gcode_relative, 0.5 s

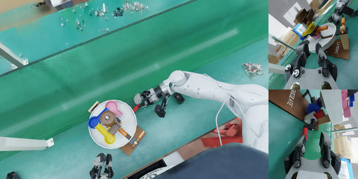R 395 -104 71, 0 94 -34, 51 29 81, 47. L 228 129 206, 84 -54 -4, -46 -66 -59, 20. Camera 216 4 910, 29 -14 -95, -44 -90 0

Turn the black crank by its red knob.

T1 G91 G1 X6.7 Y3.0 Z-11.4 A0.0 B0.0 C0.0 S47.0
T2 G91 G1 X0.0 Y0.0 Z0.0 A0.0 B0.0 C0.0 S19.7
